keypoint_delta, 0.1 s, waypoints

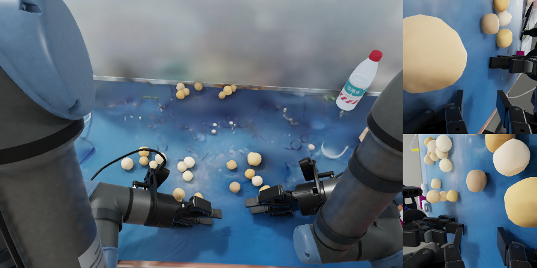R 155 682 297, -89 46 5, 46 89 -2, 40. L 55 682 267, 89 46 7, 46 -89 4, 39. Camera 711, 3 79 61, 100 -4 0

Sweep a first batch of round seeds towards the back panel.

R500496505503505497498497497 L500498504501496500497504499
